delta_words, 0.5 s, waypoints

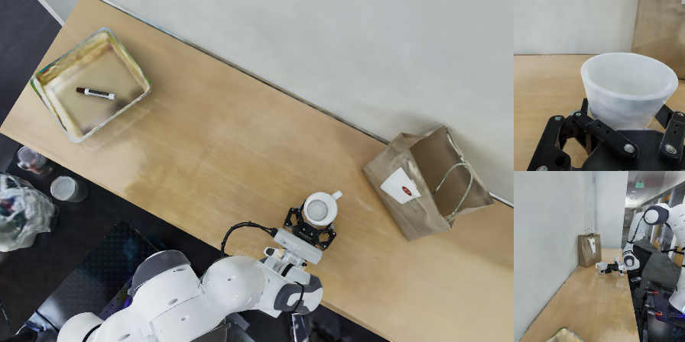R 178 1376 87, 49 28 83, 86 0 -51, 89. Camera 1408, -1 99 14, 100 1 0

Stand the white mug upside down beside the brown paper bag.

R down 9 away 3 tipnear 1 tipleft 1
